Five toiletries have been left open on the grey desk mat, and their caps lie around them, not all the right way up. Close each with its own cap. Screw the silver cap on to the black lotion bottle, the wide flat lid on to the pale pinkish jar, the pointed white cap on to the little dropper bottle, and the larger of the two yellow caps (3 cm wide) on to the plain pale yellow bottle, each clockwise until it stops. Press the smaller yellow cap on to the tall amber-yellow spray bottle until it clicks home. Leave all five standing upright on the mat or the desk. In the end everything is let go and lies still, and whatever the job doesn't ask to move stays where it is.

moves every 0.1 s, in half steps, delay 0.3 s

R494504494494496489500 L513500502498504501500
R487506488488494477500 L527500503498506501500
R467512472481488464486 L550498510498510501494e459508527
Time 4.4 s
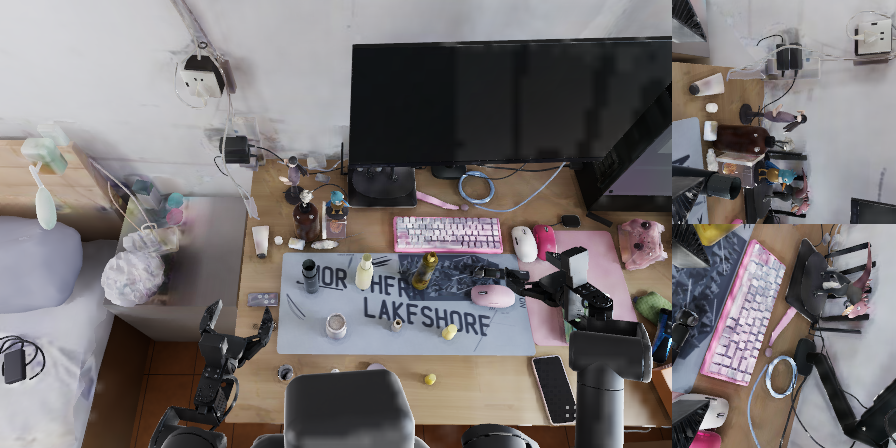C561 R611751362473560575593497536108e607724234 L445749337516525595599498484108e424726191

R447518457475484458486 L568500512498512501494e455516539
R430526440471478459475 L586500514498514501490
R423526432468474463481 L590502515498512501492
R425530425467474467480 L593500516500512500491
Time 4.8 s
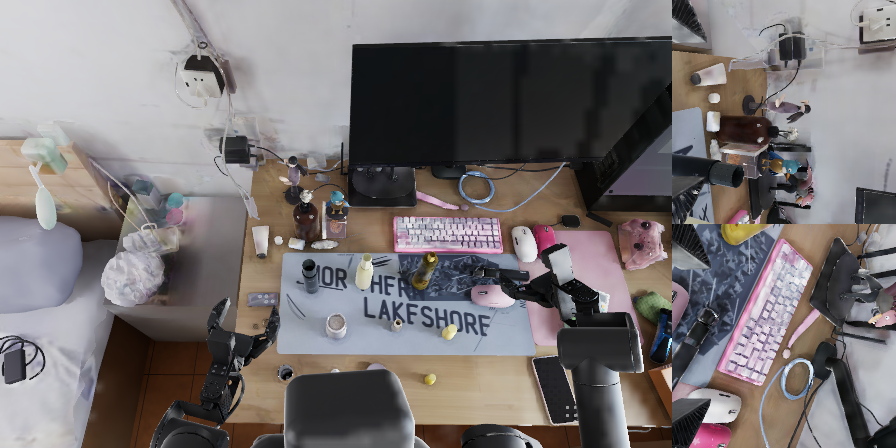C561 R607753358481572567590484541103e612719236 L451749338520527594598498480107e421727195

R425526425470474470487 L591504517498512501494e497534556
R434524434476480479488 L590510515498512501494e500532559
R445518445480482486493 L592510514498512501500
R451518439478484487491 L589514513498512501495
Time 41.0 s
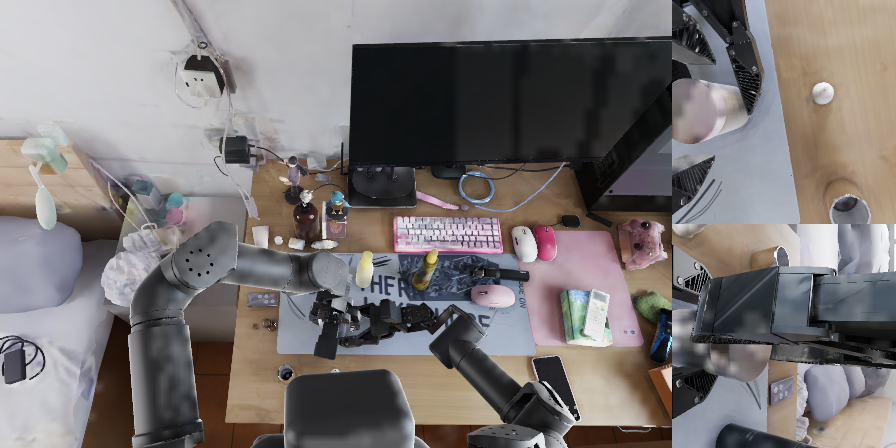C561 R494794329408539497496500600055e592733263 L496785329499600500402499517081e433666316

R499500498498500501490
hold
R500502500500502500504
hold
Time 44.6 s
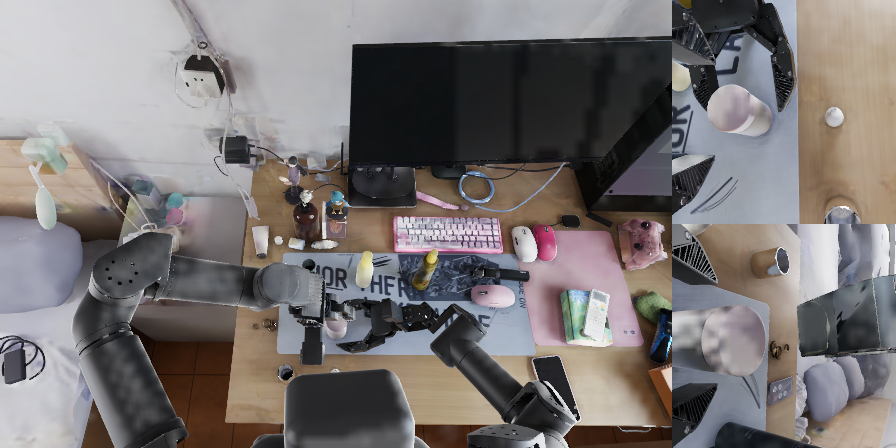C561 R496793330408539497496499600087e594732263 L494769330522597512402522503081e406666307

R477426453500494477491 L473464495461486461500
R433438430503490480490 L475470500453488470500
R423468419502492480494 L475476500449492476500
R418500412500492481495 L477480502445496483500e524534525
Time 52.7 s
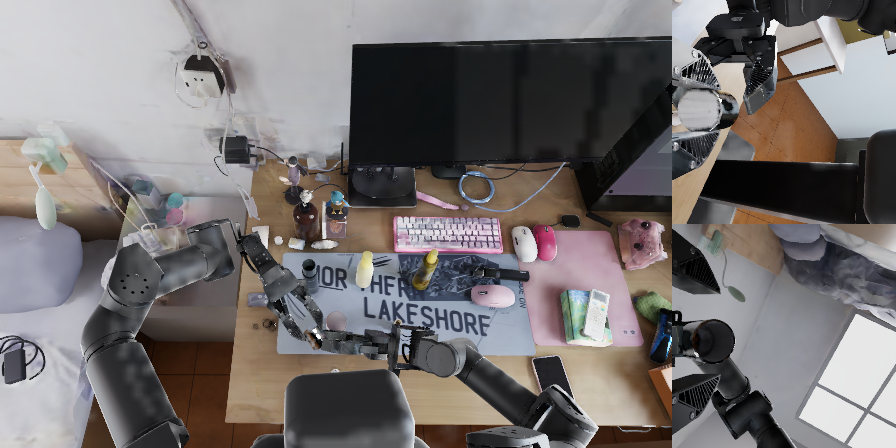C561 R486754311402479503518412455073e601728258 L485753314555547431418512444039e404682306

R525518527434516487500 L484480557539470501490
R507514538426520490500 L485482558540468505490e431456444
R497512539426524494500 L488480562540468511490e437458442
R493514541427526498500 L490478563539468514490
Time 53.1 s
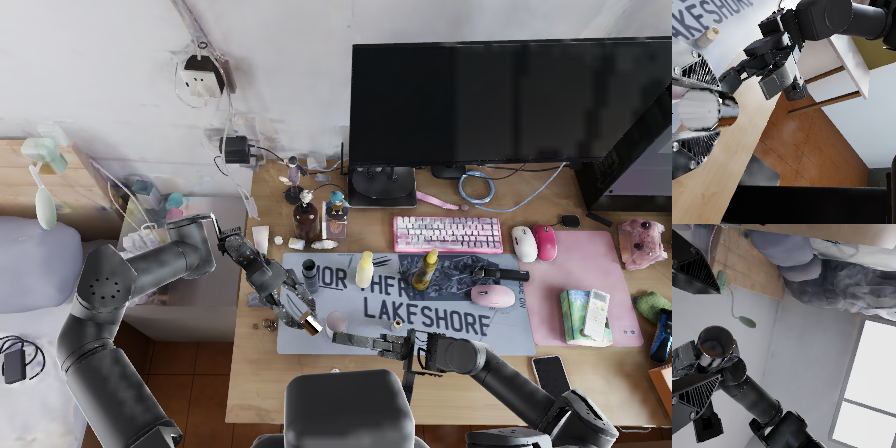C561 R494757315402487515510402481073e606724255 L481750323564558449427524436039e396676301

R489518542427528505500 L492474562536470519490
R487518541428532506500 L490480561535470526490
R486520539429534510500 L490484556528472532490
R486516537433536515500 L491482552523474536490
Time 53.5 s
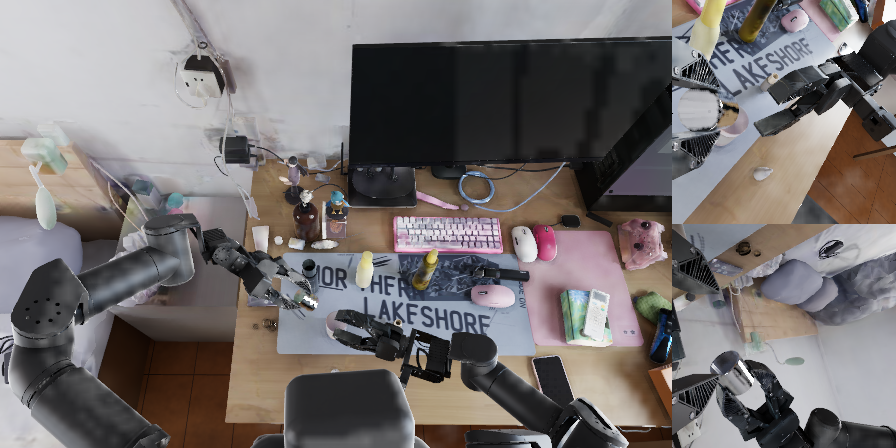C561 R494759325407505536509407535073e608723251 L478749336565574484441537429039e385667291

R485520541434538517500 L493484551517474541490
R483518542435540521500 L494486549510474545490e560454549
R484518544438544524500e427556467 L492488549497474546490e585460565
R483518547441546525500e407562471 L496490548488472543490
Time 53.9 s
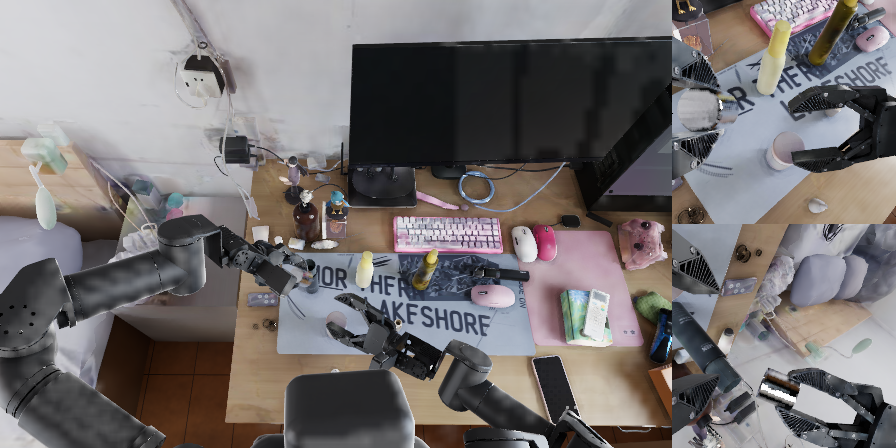C561 R493764335418522554530437572073e605727245 L475747349545589512448536423039e386657290

R479518548450544526500 L494498549480474535490
R478516550458538525500 L496504544476476528490
R479514542473526518500 L492518532480482516490
R482510538486516509500 L497528520487490507490
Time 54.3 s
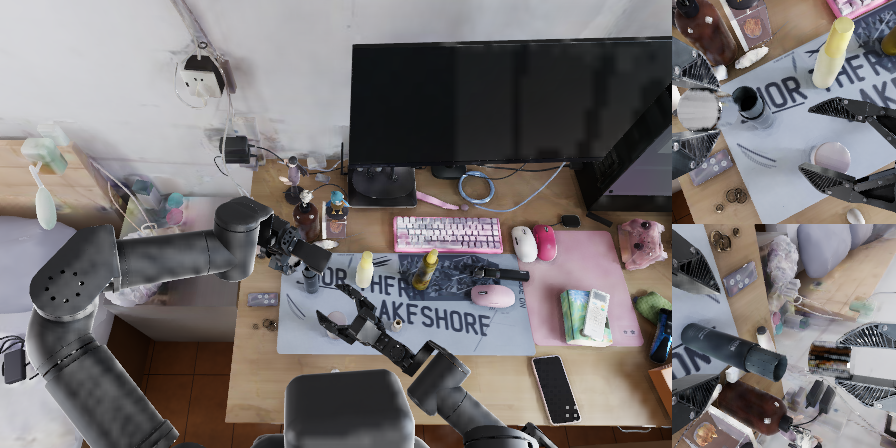C561 R490770345433537565562479576073e591737240 L472745358511599512455515412039e403650302

R488506521495506504500 L494522508494494502490
R494500508 L500510500
hold
hold
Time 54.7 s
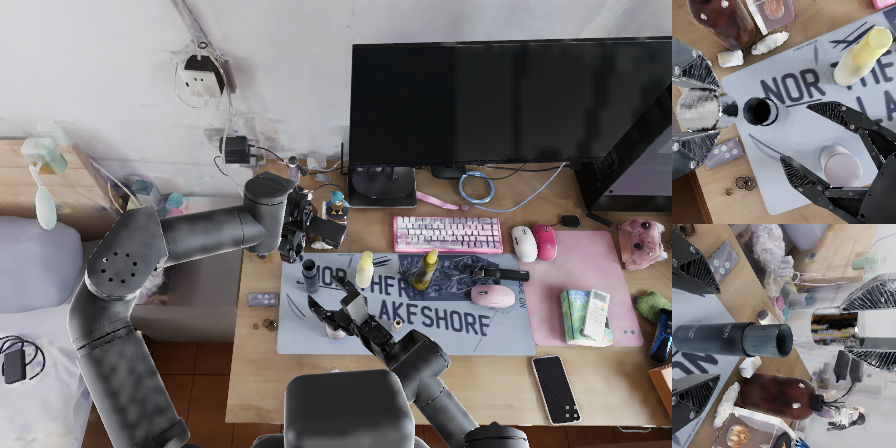C561 R487774352440542568575499566073e577743241 L471748364500600500463500407039e416650309

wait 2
R485506516
R470514530
R463516534
R466518535
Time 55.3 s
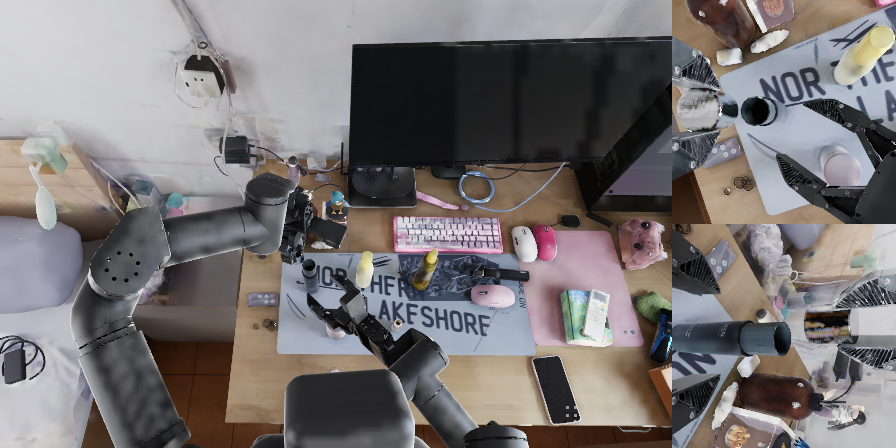C561 R486774354441542569575499566073e575744242 L472749364500600500464500407039e416651309

R472516529e488498543
R476512523e497496539
R486508515500498500460
R491504510498500501460
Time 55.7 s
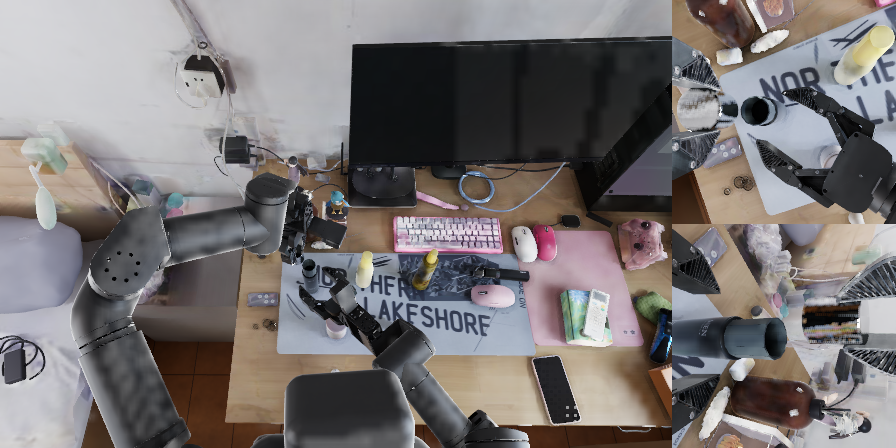C561 R480778360441542569575500566073e570745248 L472749364500600500464500407039e416651309

R493502505500500500460
R496500501500500500478e505498509
R500502500500500500486
R499500498500498500486
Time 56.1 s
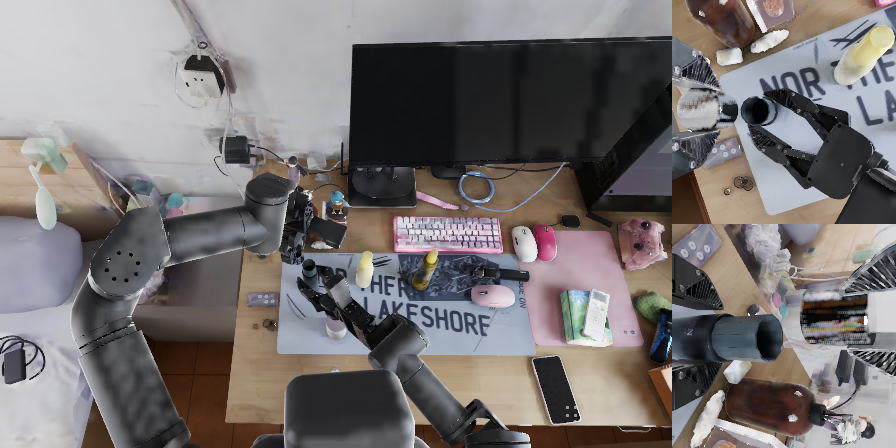C561 R478779363440542568575500566043e569744253 L472749364500600500464500407039e416651309

R499500498500500500486
hold
hold
R500500500500500500505 L508500497498498501490
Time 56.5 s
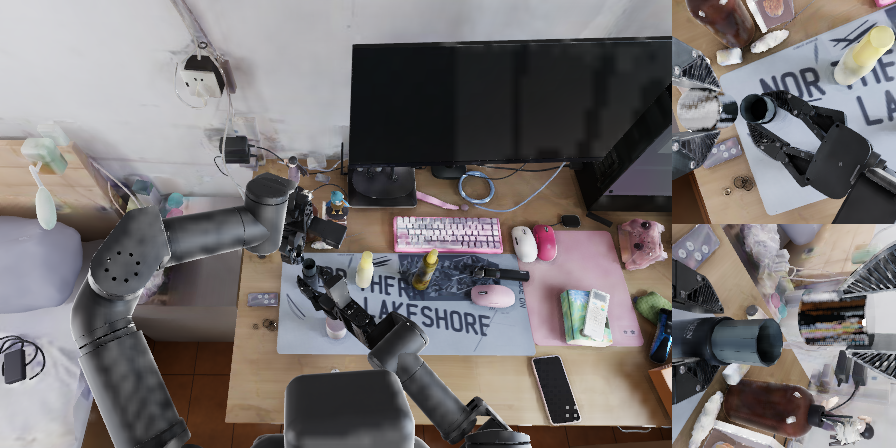C561 R477779363440542568575500566039e570744253 L472749364500600500464500407039e416651310

L517498494
L531504491
Re513496512 L539508490
Re514494514 L535510490
L525508493
L514510497
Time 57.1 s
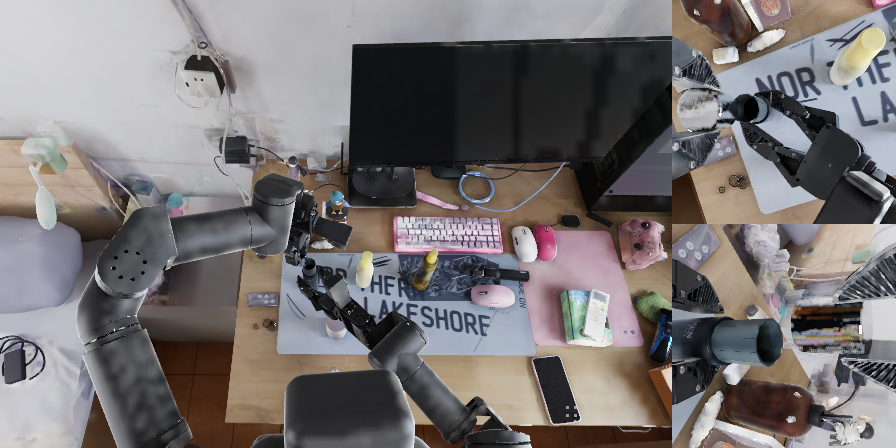C561 R477779363440542569575500566039e570744254 L475750362499600499465499406039e419651310

L506512500
L502514499
Re510494511 L502516499
Re513494512 L502522499
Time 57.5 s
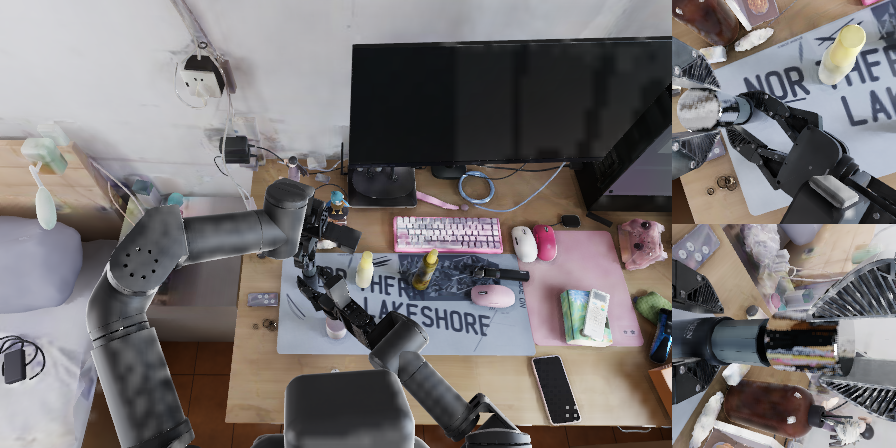C561 R477779363440542568575500566039e572743255 L479752361500600499465499406039e422652312

L500526500
L500528500
L500526500e498528505
L502528499e498530505
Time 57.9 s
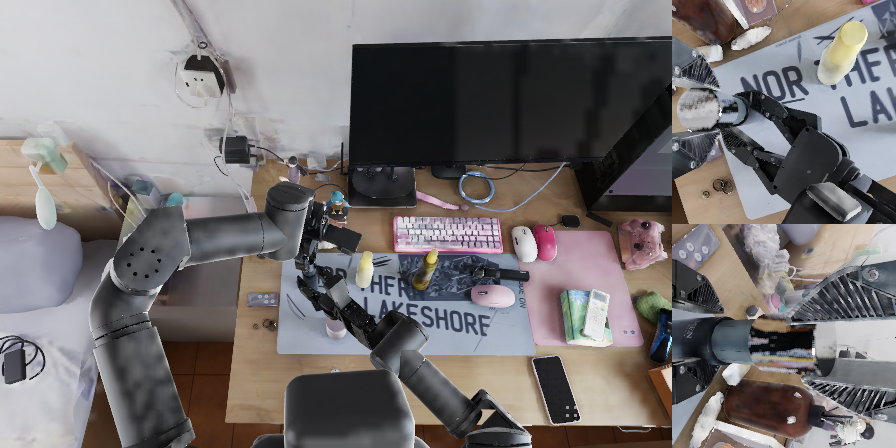C561 R477779363440542568575500566039e573743256 L479755361500600499465499406039e422655312

L502526499
L502514499
Re507496508 L500506500
Re507496508
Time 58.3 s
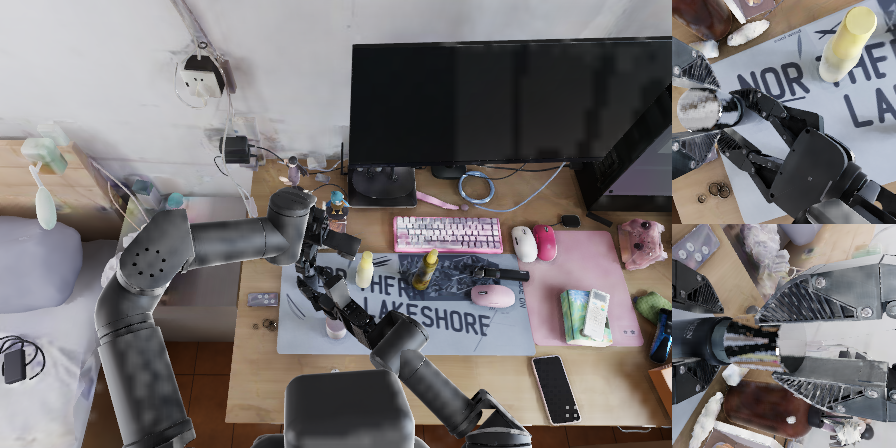C561 R477779363440542568575500566039e573743257 L479761361500600499465499406039e422659313

hold
hold
hold
hold
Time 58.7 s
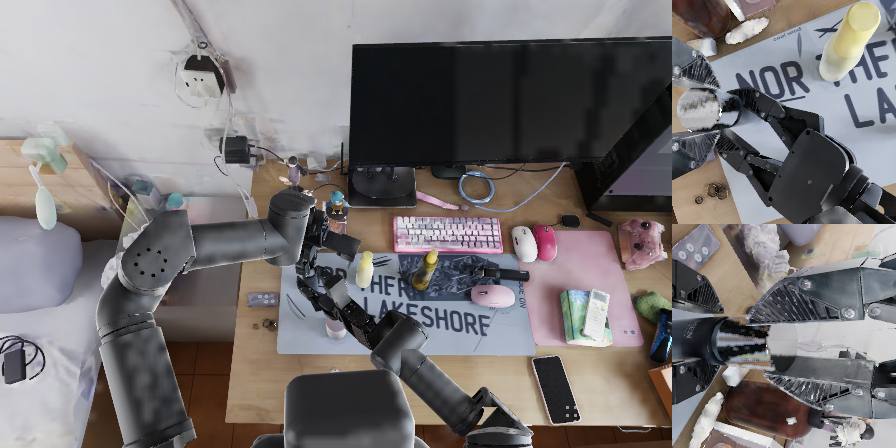C561 R477779363440542568575500566039e574742257 L479762361500600499465499406039e422660313

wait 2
L498504501501516502490
L494510500501534502490
L491508499498554501490
L490504501498568501490
L492504503500570500490
L492504503500570500490
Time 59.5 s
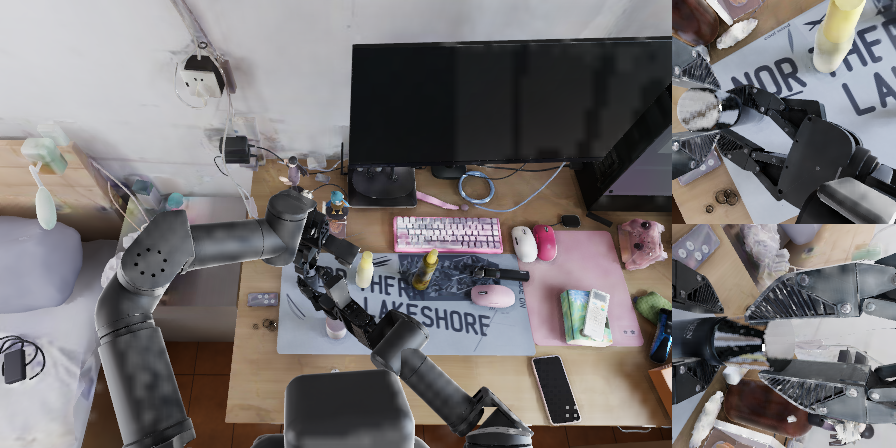C561 R477779363440542568575500566039e574742258 L479762361499600500448499415039e421660313

L494504502498572501490e501522504
L495502504499572503490e511528507
L499502503500570500490
L501502502500570500490
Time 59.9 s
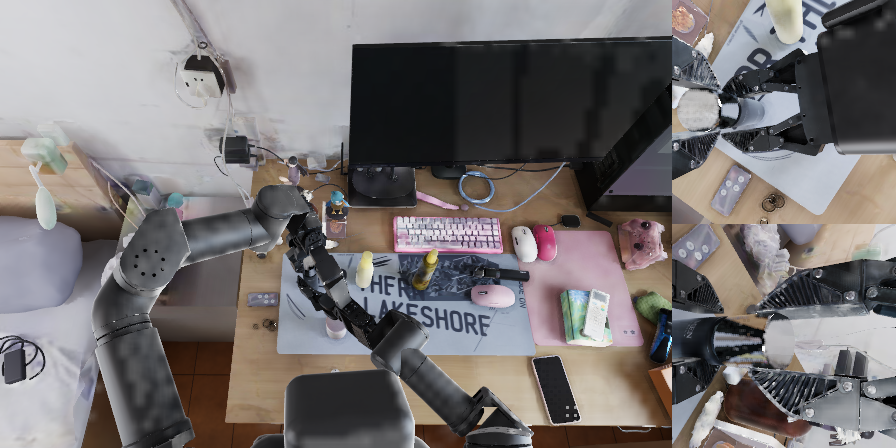C561 R477779363440542568575500566039e574742258 L479762362500600500411500454039e420660313

L503498501500570500490
L504498501500572500490
L506500500499568498490e546528509
L508502499499562498490e541528507
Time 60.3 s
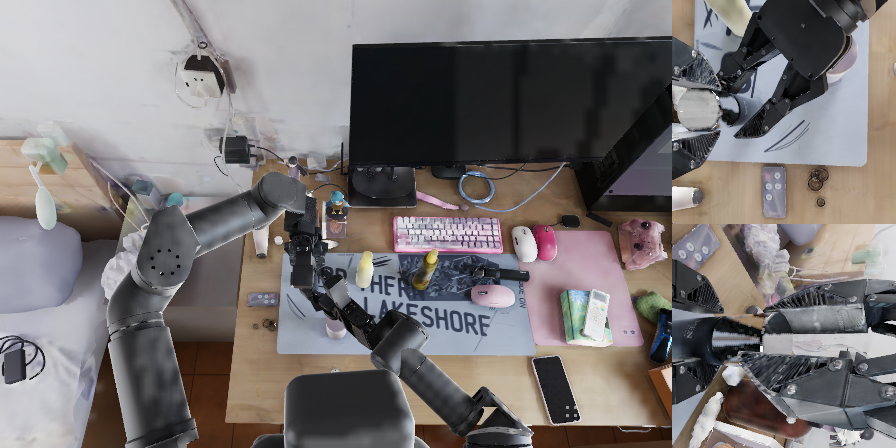C561 R477779363440542568575500566039e574742258 L479763361499600500400499507039e425664315

L509504497497552499490
L511504494497548499490
L508504493499544498490
L506500492500540500490
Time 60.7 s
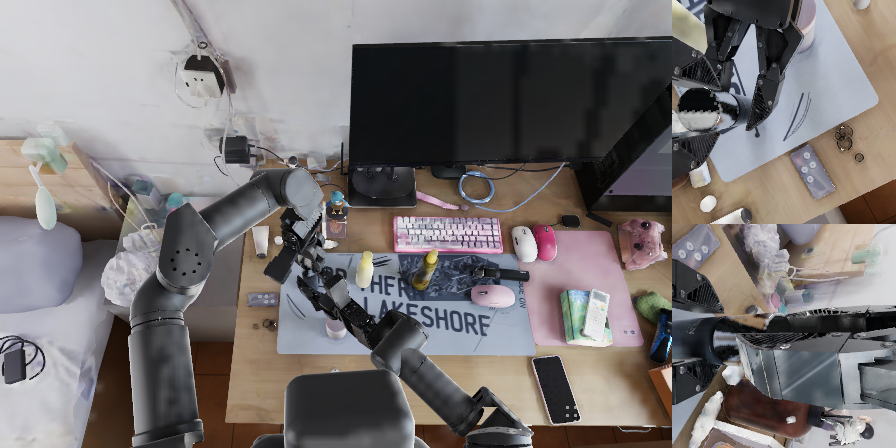C561 R477779363440542568575500566040e574742258 L479763362500600500415500553039e434668317

L504500492498538501490
L501500491498538501490
L498500488498548501490e492464496
L495500487496558501490e487458494
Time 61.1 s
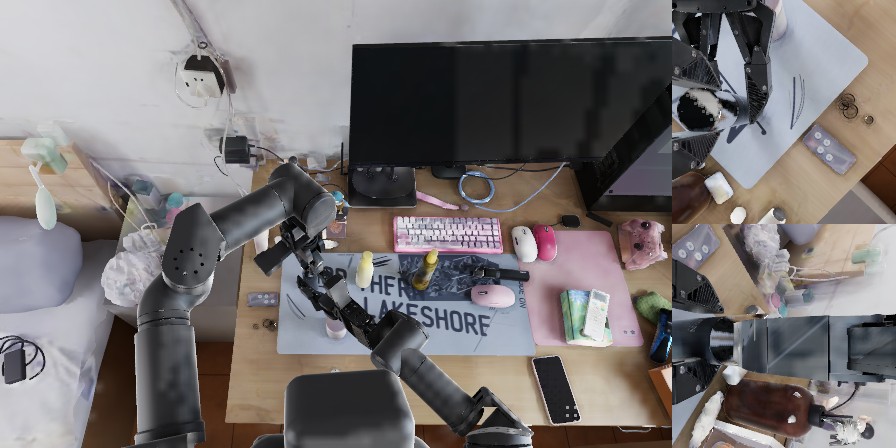C561 R477779363440542568575500566039e574742258 L479764362499600500435499576039e436667317

L492500488497570503490
L492500488496576501490
L493502492498578501490
L494502494498576501490
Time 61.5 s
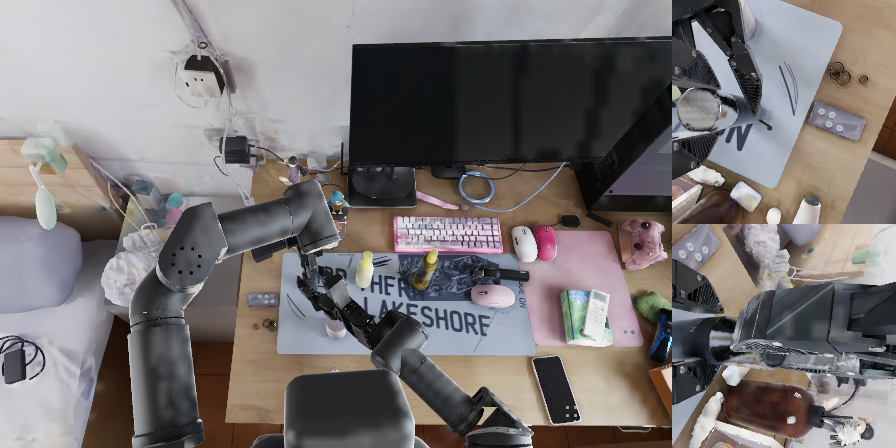C561 R477779363440542568575500566039e574742258 L479764361499600500469499595039e435661316

L492500496498576501490
L493500498498576501490e466496493
L495500498498576501490e466506495
L499502498497576499490
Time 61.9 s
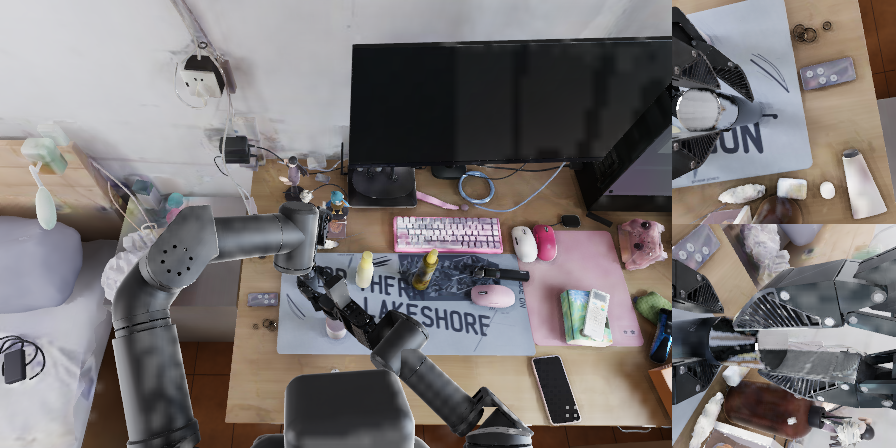C561 R477779363440542568575500566040e574742258 L479764361499600500526500597039e430655314

L503502497499550498528
L504500499499524498528
L504498499499510498522
L498500501500502500509
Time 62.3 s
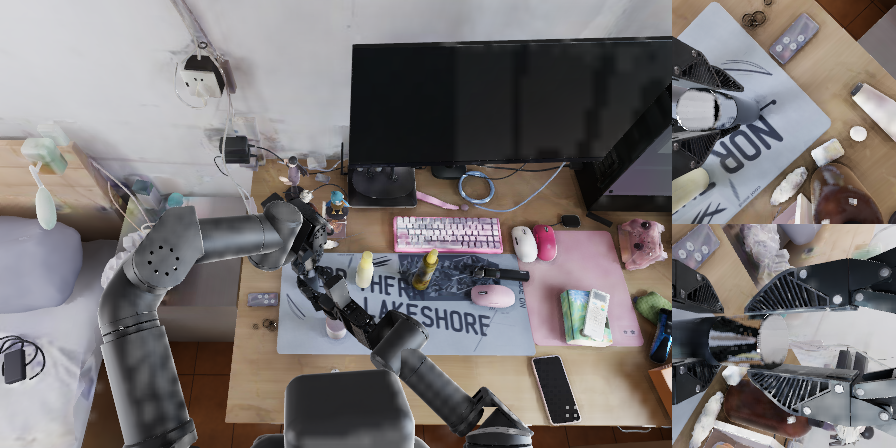C561 R477779363440542568575500566040e574742258 L479764361499600500572500570041e425655313

hold
hold
hold
hold
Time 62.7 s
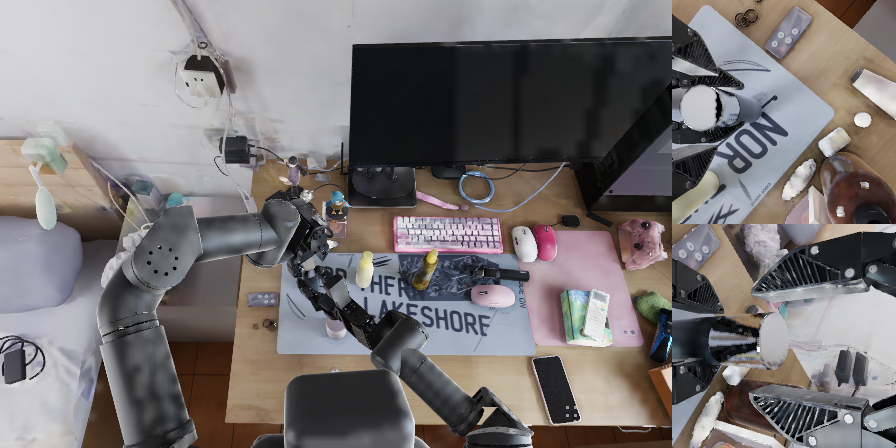C561 R477779363440542568575500566040e574742258 L480764361500600500577499564065e424655313

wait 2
R500500500500500500535 L501478497500496500500
R500500500500500500535 L501456496500490500500
R500500500500500500527 L505448483500462500500
R500500500500500500511 L510450469500438500500
R511492488 L517468445502426499500
